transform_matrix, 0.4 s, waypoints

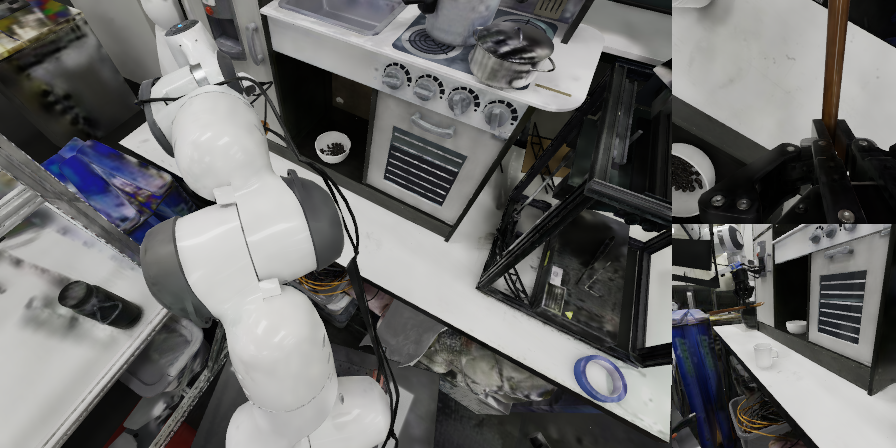R 560 347 218, 6 -14 -99, -20 97 -15, 11. Camera 30 -37 857, 50 14 -86, 26 -97 0
matrix: -0.978 -0.198 0.061 0.560 -0.205 0.968 -0.143 0.347 -0.031 -0.153 -0.988 0.218; gripper: 0.011

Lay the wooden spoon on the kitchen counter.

matrix: -0.781 -0.584 0.222 0.552 -0.622 0.760 -0.190 0.255 -0.058 -0.287 -0.956 0.367; gripper: 0.000
